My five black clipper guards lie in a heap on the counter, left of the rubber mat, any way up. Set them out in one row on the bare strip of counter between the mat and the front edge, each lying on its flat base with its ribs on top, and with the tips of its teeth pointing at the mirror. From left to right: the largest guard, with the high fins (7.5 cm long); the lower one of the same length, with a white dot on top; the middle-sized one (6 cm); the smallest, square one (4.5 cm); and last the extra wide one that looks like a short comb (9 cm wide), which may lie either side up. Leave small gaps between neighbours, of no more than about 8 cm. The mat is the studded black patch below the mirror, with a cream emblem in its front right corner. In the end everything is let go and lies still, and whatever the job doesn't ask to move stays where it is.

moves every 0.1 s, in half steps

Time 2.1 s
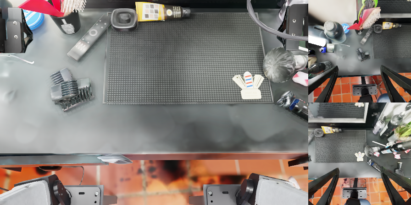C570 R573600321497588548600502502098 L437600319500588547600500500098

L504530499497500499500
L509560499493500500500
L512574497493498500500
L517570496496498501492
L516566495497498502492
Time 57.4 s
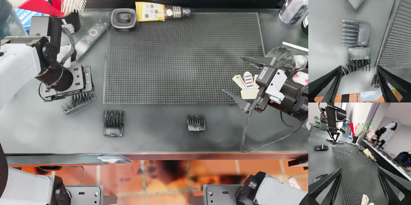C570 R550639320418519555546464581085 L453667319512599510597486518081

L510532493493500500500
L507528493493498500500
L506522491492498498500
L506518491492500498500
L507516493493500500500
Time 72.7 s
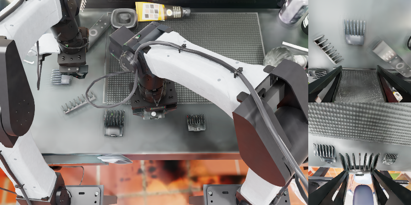C570 R504660301500598481599502511052 L456662339497600496492504600080

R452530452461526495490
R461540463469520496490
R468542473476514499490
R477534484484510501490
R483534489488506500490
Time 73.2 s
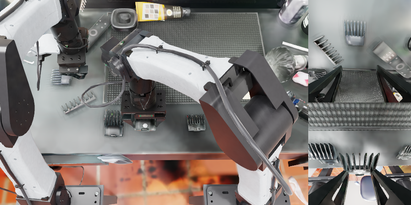C570 R499666296500595468600500500052 L455662338497600496492504600080

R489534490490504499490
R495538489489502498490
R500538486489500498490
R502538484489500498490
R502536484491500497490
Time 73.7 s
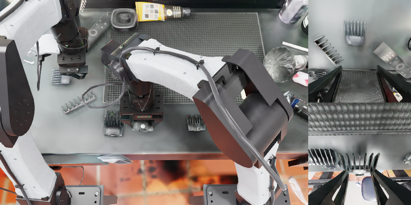C570 R498669296498595468600502499052 L455662338497600496492504600080

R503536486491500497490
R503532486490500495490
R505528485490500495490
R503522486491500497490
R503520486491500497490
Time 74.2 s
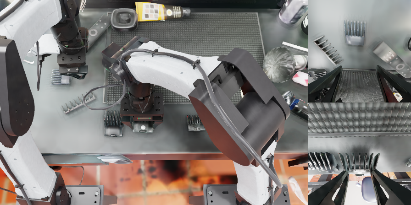C570 R498672296498594467600501499052 L455662338497600496492504600080

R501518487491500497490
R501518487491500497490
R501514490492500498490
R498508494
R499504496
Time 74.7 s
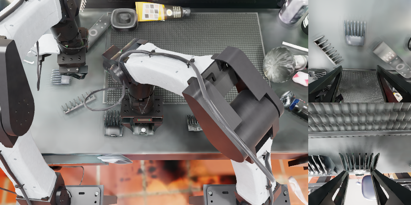C570 R498674295499593464600500498052 L455662338497600496492504600080

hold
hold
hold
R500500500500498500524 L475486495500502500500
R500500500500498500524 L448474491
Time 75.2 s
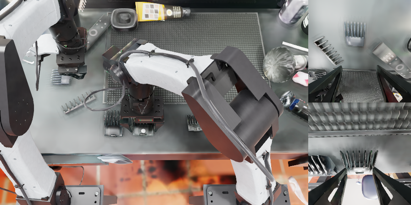C570 R498674295499593463600500498068 L453662338497600495491504599080

R500500500500498500515 L429462487500504500500
L424476485502508499500
L427490490507512500500
L430508488504512499500
R498490504 L457504490503512501500
